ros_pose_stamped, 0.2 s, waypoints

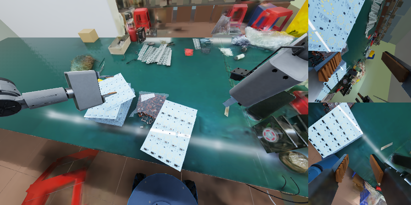R 494 -180 273, 14 12 -98, 65 -76 0, 36. L 599 258 207, 72 -51 -47, 56 3 83, 68. Base. Head 8 56. Camera 302 5 521, 56 13 -82, 11 -99 -8
right_pose: {position: {x: 0.4939, y: -0.1800, z: 0.2730}, orientation: {x: -0.935, y: -0.344, z: -0.085, w: 0.034}}
right_gripper: {position: 0.0363}
left_pose: {position: {x: 0.5993, y: 0.2581, z: 0.2069}, orientation: {x: 0.680, y: 0.522, z: 0.154, w: 0.492}}
left_gripper: {position: 0.0680}
base: {forward: 0.0000, left: 0.0000, turn_left: 0.000}
head: {pan: 0.139, tilt: 0.978}

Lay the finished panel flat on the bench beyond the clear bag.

right_pose: {position: {x: 0.4939, y: -0.1802, z: 0.2731}, orientation: {x: -0.935, y: -0.343, z: -0.085, w: 0.033}}
left_pose: {position: {x: 0.5965, y: 0.2281, z: 0.2047}, orientation: {x: 0.639, y: 0.531, z: 0.108, w: 0.546}}
